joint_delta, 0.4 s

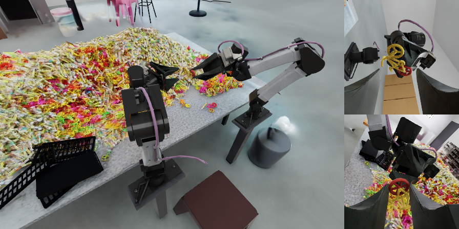R joints 39 62 27 53 -48 -24, 182 -12 305, 2 98 21, 78 -15 61, 30. L joints -20 80 36 55 62 -96, 238 49 291, 14 -99 9, -8 8 99, 54. Camera -263 416 686, 57 -40 -72, -57 -82 0

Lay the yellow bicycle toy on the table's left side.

R510487506500511501494 L499501506503499499501
